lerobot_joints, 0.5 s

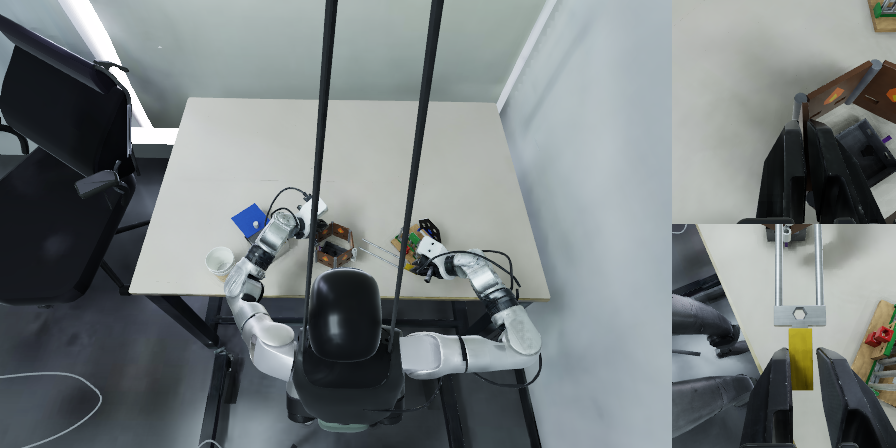R joints -11 -92 5 -17 59 28 51, 247 -180 122, 29 63 -72, 90 -43 -1, 13. L joints -65 43 -33 11 -37 57 -34, 381 49 101, 43 -62 -66, -81 -58 2, 4. Camera -163 33 1019, 51 -1 -86, 1 -100 2
{"right_j1.pos": -10.6, "right_j2.pos": -91.8, "right_j3.pos": 4.6, "right_j4.pos": -17.3, "right_j5.pos": 59.5, "right_j6.pos": 27.8, "right_j7.pos": 51.0, "right_grip.pos": 16, "left_j1.pos": -64.6, "left_j2.pos": 43.1, "left_j3.pos": -33.3, "left_j4.pos": 10.7, "left_j5.pos": -37.3, "left_j6.pos": 56.9, "left_j7.pos": -34.5, "left_grip.pos": 4}

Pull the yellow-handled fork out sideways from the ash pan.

{"right_j1.pos": -10.5, "right_j2.pos": -91.9, "right_j3.pos": 4.6, "right_j4.pos": -17.3, "right_j5.pos": 59.5, "right_j6.pos": 27.7, "right_j7.pos": 51.0, "right_grip.pos": 0, "left_j1.pos": -65.4, "left_j2.pos": 43.3, "left_j3.pos": -33.1, "left_j4.pos": 10.5, "left_j5.pos": -37.4, "left_j6.pos": 56.1, "left_j7.pos": -34.6, "left_grip.pos": 0}
